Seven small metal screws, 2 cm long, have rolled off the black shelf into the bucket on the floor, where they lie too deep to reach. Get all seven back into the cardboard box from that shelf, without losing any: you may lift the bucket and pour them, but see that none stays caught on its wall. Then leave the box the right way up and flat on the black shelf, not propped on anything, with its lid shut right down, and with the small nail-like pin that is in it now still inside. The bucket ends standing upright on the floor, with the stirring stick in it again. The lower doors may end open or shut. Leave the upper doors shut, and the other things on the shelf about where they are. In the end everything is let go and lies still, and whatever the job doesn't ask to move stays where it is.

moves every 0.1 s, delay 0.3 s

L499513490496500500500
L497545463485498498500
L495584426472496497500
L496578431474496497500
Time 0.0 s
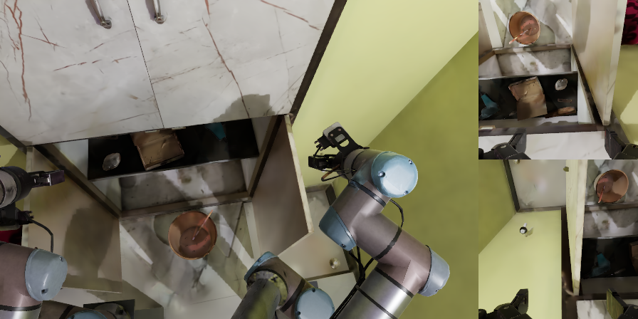C567 R572699345497587549400501491087 L389702330496588548400501491088

L495596404466494496500
L497572425474495497500
L497577412470494496500
L498565421474494496500
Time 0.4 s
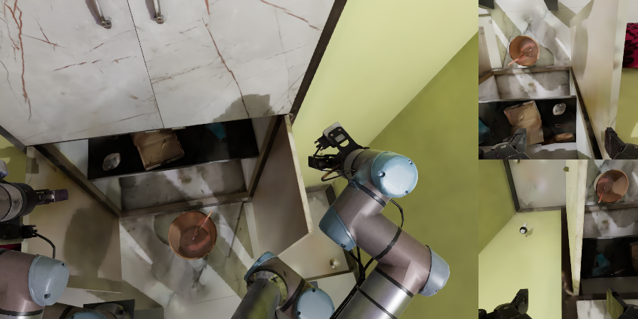C567 R572699345497587549400501491087 L388717317497595532401501489088

L499548440480496497500
L500531460487497498500
L500516478492498499500
L500508489496499500500
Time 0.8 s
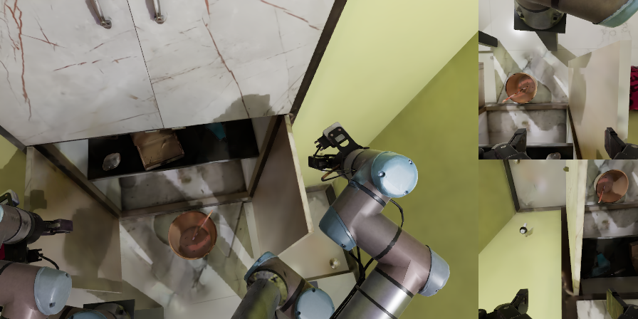C567 R572699345497587549400501491087 L387735298499600509401500484088

L500504495
L500502497
hold
hold
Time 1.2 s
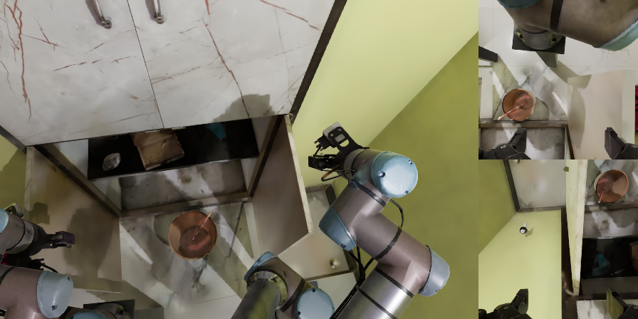C567 R572699345497587549400501491087 L387741290500600501402500482088

hold
hold
L495504500500500500460
L491508499500500500460
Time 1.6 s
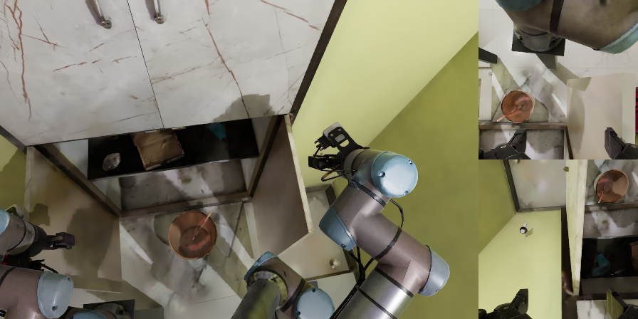C567 R572699345497587549400501491087 L387741290500600500402500482088

L491508499500500500460
L488511499
L486512499500500500460
L487511499500500500460
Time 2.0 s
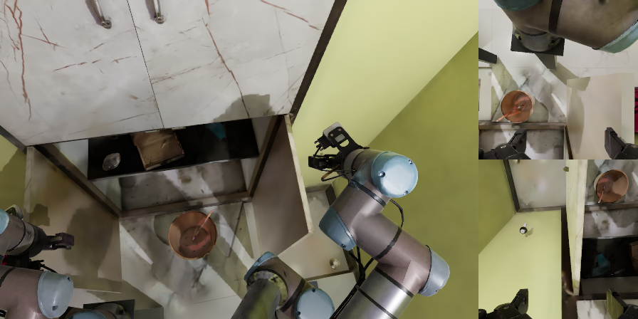C567 R572699345497587549400501491087 L387742289500600500402500482084

L486512498501500500460
L484512498501500500460
L486510498500500500460
L486510498500500500468
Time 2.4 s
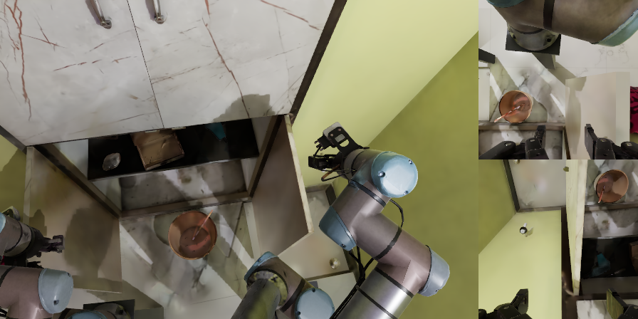C567 R572699345497587549400501491087 L384745289500600500402500482046

L486510498500500500483
L486511498500500500492
L486511498500500500494
L485509498
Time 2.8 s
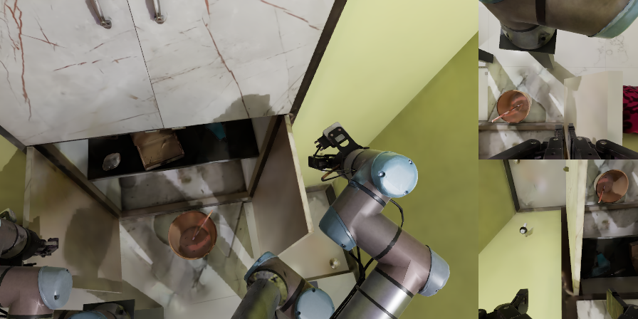C567 R572699345497587549400501491087 L380747288500600500402500482007

L485507498
L485505498
L484503498
L483502497
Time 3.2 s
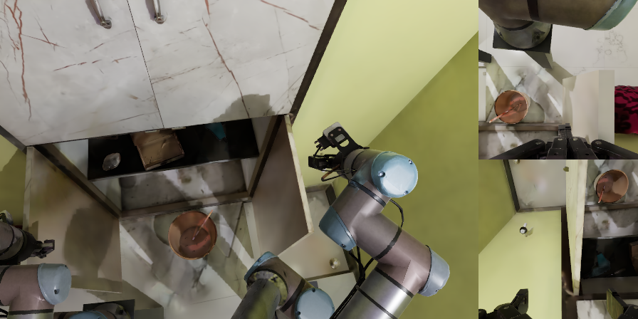C567 R572699345497587549400501491087 L377750288500600500402500482000

L481501497
L479500497
L477499497
L480499498
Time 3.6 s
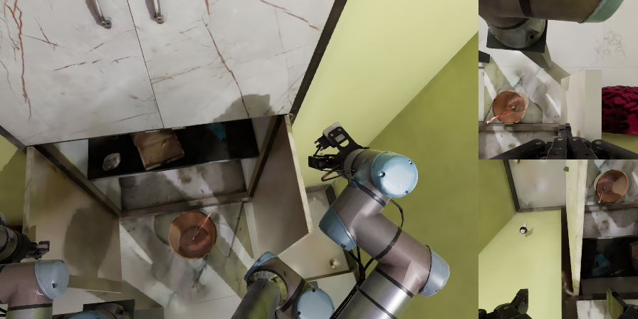C567 R572699345497587549400501491087 L373751287500600500402500482000

L480499498
L479499498
L482499498
L481499498
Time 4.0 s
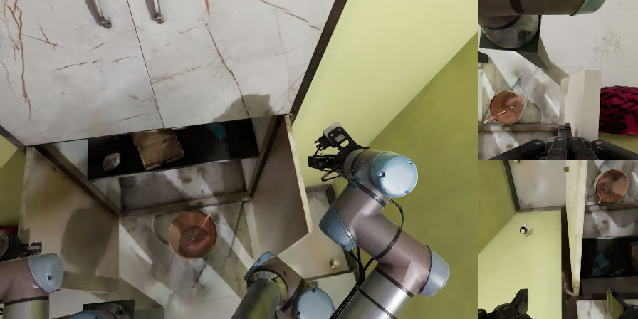C567 R572699345497587549400501491087 L368751286500600500402500482000

L480499498
L491492499
L502485499
L517474500
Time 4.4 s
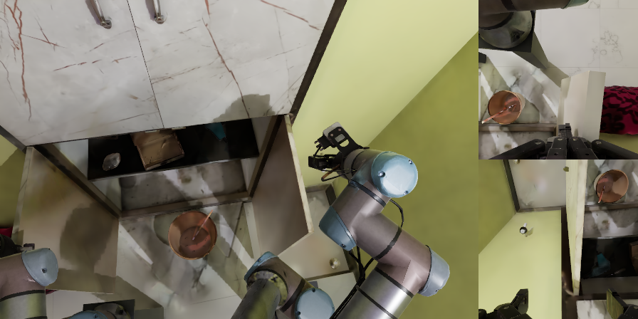C567 R572699345497587549400501491087 L364751285500600500402500482000

L528466500
L530465501
L528467501
L520476501
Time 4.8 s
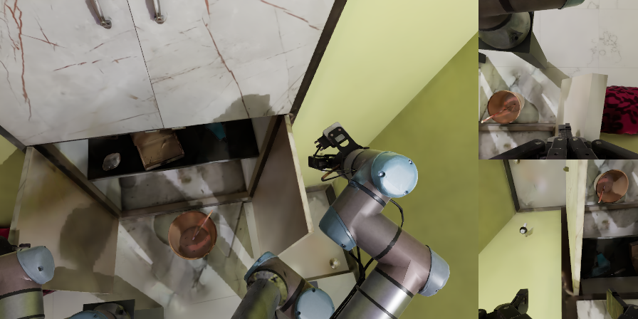C567 R572699345497587549400501491087 L364748285500600500402500482000

L513484500
L507491500
L504495500
L502497501
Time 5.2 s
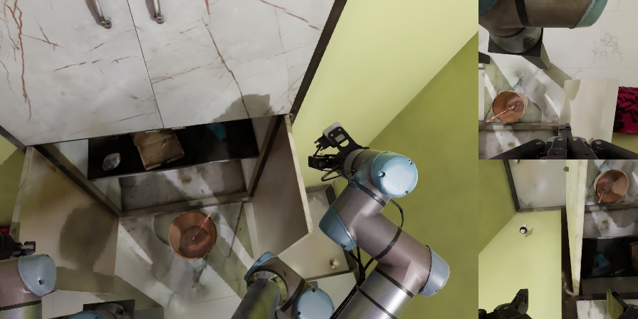C567 R572699345497587549400501491087 L370740285500600500402500482000

hold
hold
hold
hold
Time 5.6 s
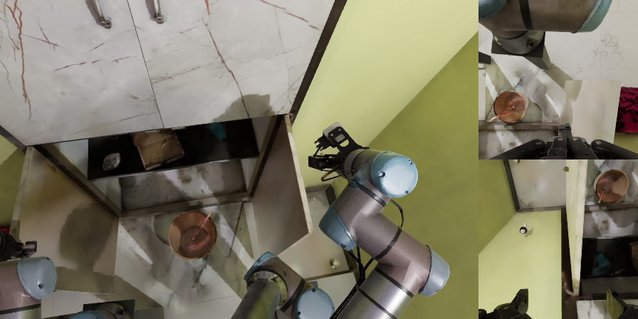C567 R572699345497587549400501491087 L372739285500600500402500482000

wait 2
R499502502
R497507508499498500500
R492515516499497499500
R486526527497494499500
R476538538497492498500
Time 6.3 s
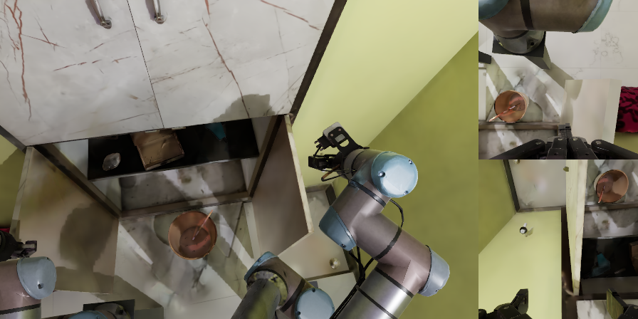C567 R572699345497587549400501491087 L372739286500600500402500482000

R464550547496490498500
R448562553496488497500
R431573555496486497500
R412583553497485496500
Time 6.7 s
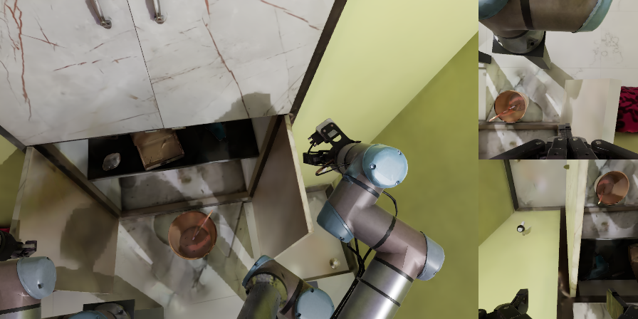C567 R569704351496588547401502487087 L372739286500600500402500482000

R427567539498488497500
R413573531498488496500
R400579521499487496500
R418564514499490496500
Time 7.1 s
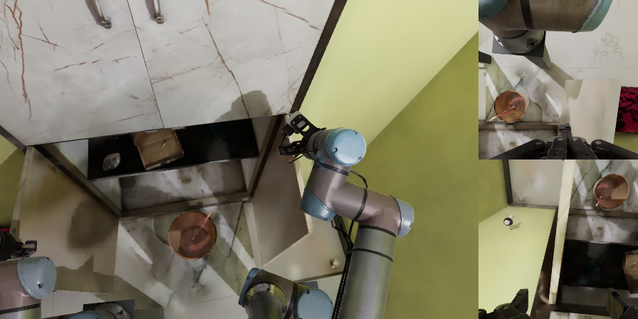C567 R554720364493590544403504476087 L372739286500600500402500482000

R403572504500488496500
R393578492501487496500
R413563490501490497500
R403570478502489497500
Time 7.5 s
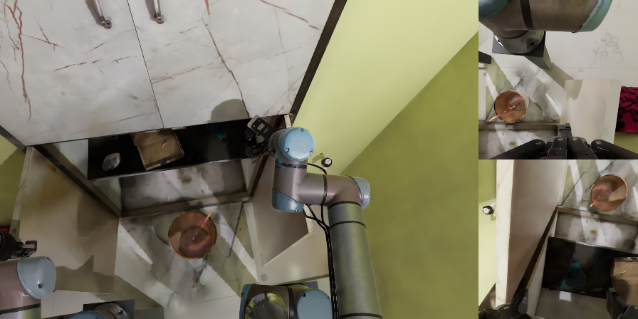C567 R533737370491590542406507466087 L372739286500600500402500482000

R399572466502488497500
R420558470502491498500
R417561459503490498500
R420560452503490498500
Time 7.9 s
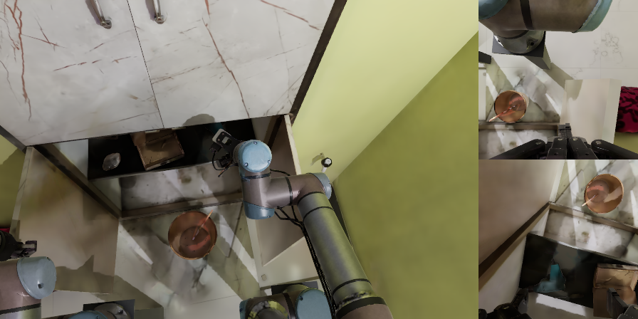C567 R510754368490590542410510457087 L372739286500600500402500482000

R421560445503490498500
R428556443503490499500
R441548447503492499500
R457536458502494500500
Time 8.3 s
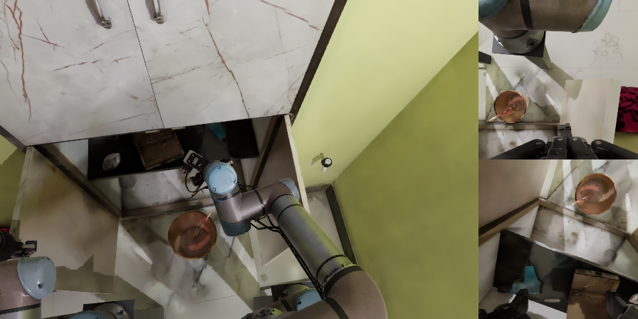C567 R489769359488589543414513450087 L372739286500600500402500482000

R473523472502496500500
R485514483
R493507491
R497504495
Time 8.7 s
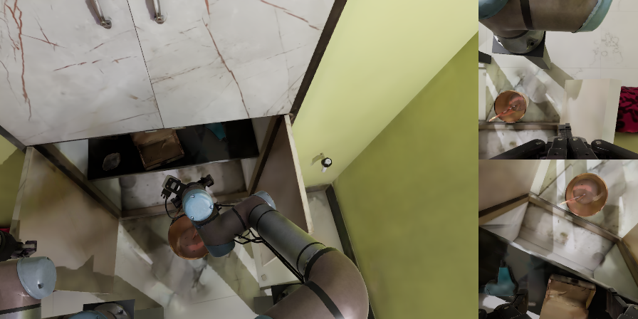C567 R474780347486588544418515444087 L372739286500600500402500482000

R499503498
R500502499
hold
hold
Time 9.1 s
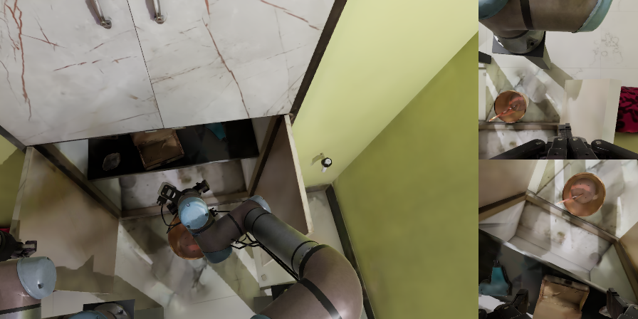C567 R472782344485588545419515443087 L372739286500600500402500482000

R498502504
R492505516501501502500
R485511534503502504500
R476519557506504508500
R470531577508505510500
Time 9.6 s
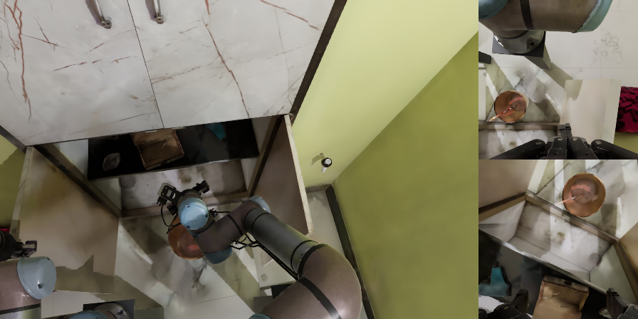C567 R472783344485588545419515443087 L372739286500600500402500482000

R467543593510506513500
R468557603512507515500
R473569607513507516500
R482557582511506512500
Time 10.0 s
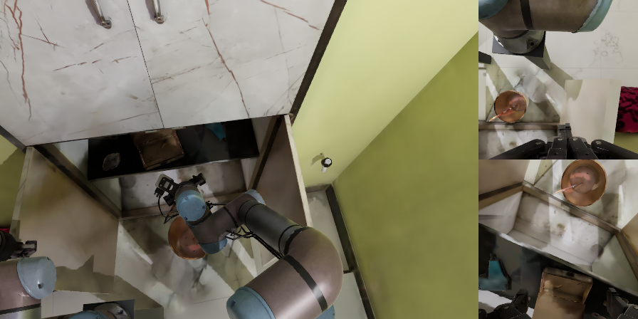C567 R466788355482585549417513446087 L372739286500600500402500482000

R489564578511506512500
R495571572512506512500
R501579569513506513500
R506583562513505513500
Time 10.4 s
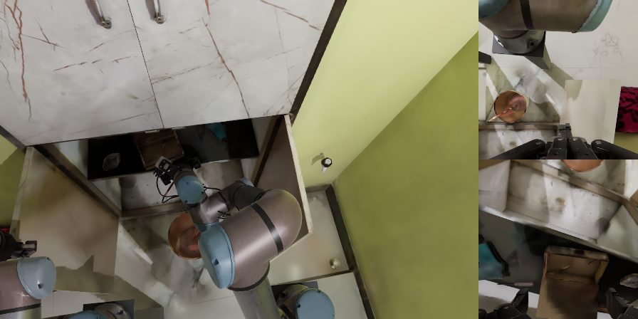C567 R459802379475578558413508452087 L372739286500600500402500482000

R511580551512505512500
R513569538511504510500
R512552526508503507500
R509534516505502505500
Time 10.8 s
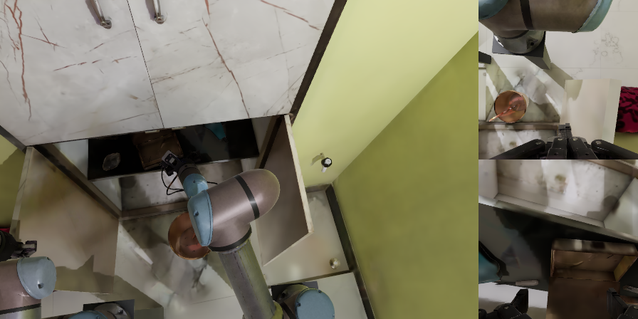C567 R459820395470568567410503456087 L372739286500600500402500482000

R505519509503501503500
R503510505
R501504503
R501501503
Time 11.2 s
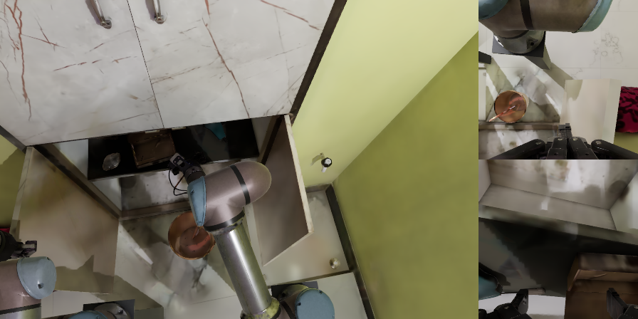C567 R461834402468561572409500459087 L372739286500600500402500482000

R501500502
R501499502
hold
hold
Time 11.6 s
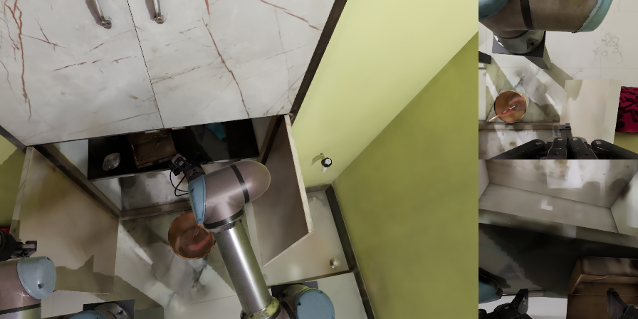C567 R462836403467560573409500459087 L372739286500600500402500482000

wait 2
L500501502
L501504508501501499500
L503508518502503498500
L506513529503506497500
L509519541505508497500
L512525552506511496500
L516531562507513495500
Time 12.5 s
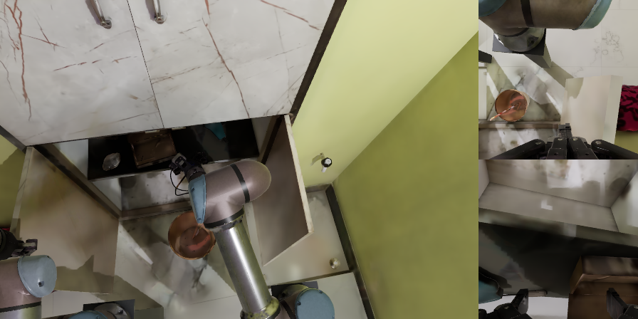C567 R462836403467560573409500459087 L372739287500600501401500483000

L520537570509515495500
L525542575510517494500
L530547578511519494500
L534552578512521493500
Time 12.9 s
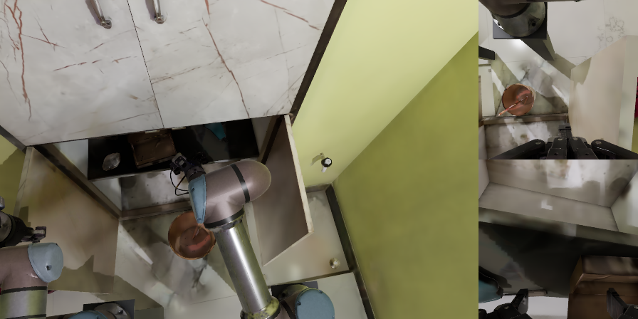C567 R462836403467560573409500459087 L375744299504600506400504491000

L538555576512522493500
L542558573513523493500
L546560568514524493500
L549560561515525493500
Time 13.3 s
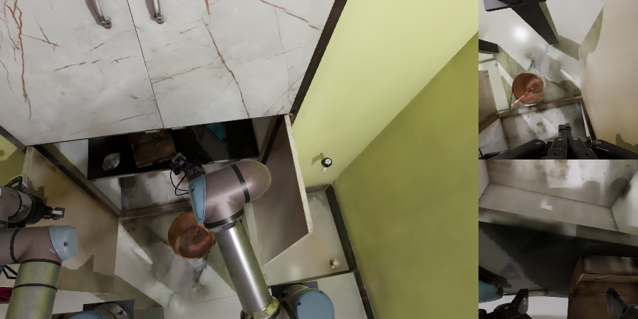C567 R462836403467560573409500459087 L381755318510599514401509507000

L551560553515525493500
L552558545515525493500
L552556537515525494500
L552553529515524494500
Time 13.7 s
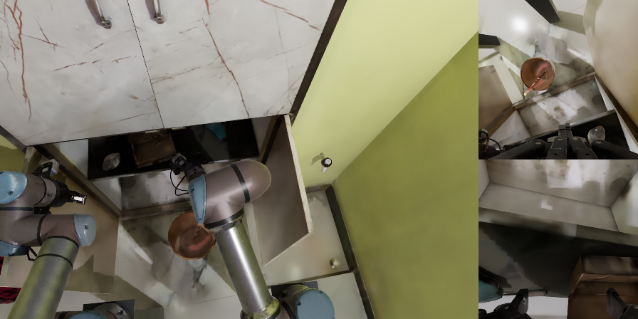C567 R462836403467560573409500459087 L392769335520596522405513528000

L550549521515523495500
L548545514514522495500
L545540508513521495500
L541535502512520495500
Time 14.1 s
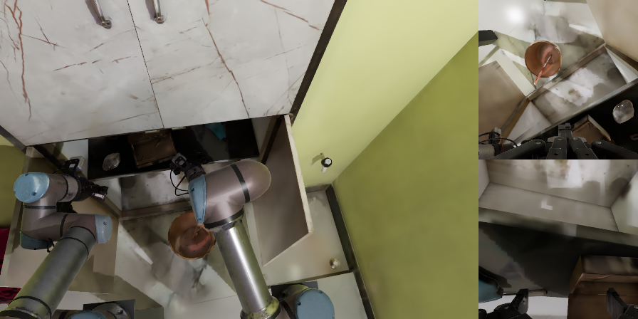C567 R462836403467560573409500459087 L404782346530591529414513549000

L537530499511518496500
L532525496510516496500
L527520495509513497500
L521516494507510498500
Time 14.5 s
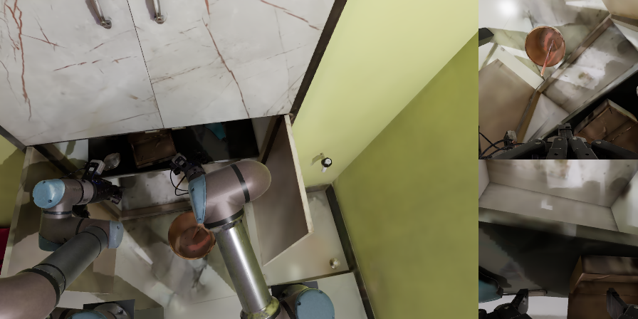C567 R462836403467560573409500459087 L415792349539586533424510564000

L515511495505507498500
L510507496503505499500
L506504497502503499500
L503503498
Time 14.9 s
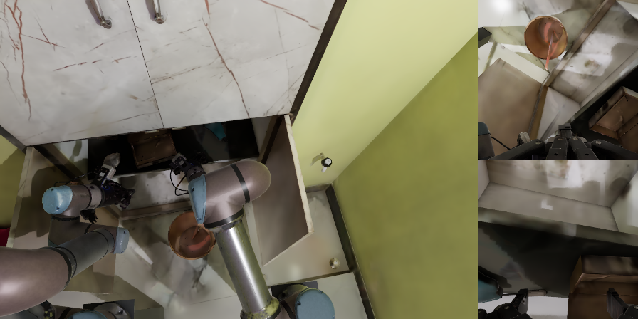C567 R462836403467560573409500459087 L422797348545582534432506573000

L501502499
L501501499
L500501506501500501500
L497502527505499501500
